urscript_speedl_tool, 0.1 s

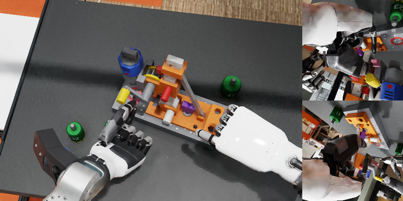R 97 635 208, -51 76 40, -74 -62 25, 29, tips 11 83 183, 0 126 183, -11 82 116, -28 85 117, -46 87 119. L -33 650 276, 40 -1 92, -2 -100 0, 24, tips 6 -83 183, -4 -125 180, -16 -84 118, -33 -83 117, -51 -87 118. Camera 765, 0 91 41, 100 0 0

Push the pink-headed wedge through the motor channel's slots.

speedl(in_tool([0.000, 0.000, 0.000, 0.00, 0.00, 0.00]), a=5) # right
rq_move(162) # right
set_thumb([0.000, 0.000, 0.000]) # right
set_index([0.000, 0.000, 0.000]) # right
set_middle([0.000, 0.000, 0.000]) # right
set_ring([0.000, 0.000, 0.000]) # right
set_little([0.000, 0.000, 0.000]) # right
speedl(in_tool([-0.001, 0.002, 0.009, -0.34, 0.08, -0.06]), a=5) # left
rq_move(174) # left
set_thumb([0.000, 0.000, 0.000]) # left
set_index([0.000, 0.000, 0.000]) # left
set_middle([0.000, 0.000, 0.000]) # left
set_ring([0.000, 0.000, 0.000]) # left
set_little([0.000, 0.000, 0.000]) # left
